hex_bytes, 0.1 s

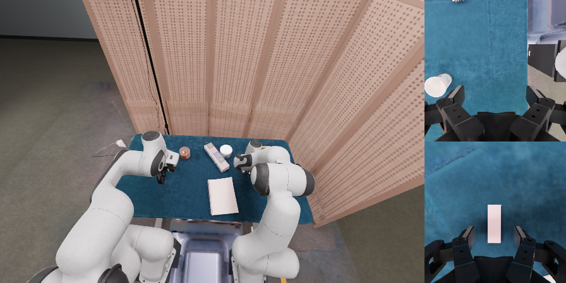R 284 1109 608, 0 100 0, -22 0 -98, 53. L -227 835 420, 1 100 -2, -12 -2 -99, 85. Camera 1141, 2 78 62, 100 -3 0

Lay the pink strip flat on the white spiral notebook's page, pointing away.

80A8108118008008005EC800800800800800800003
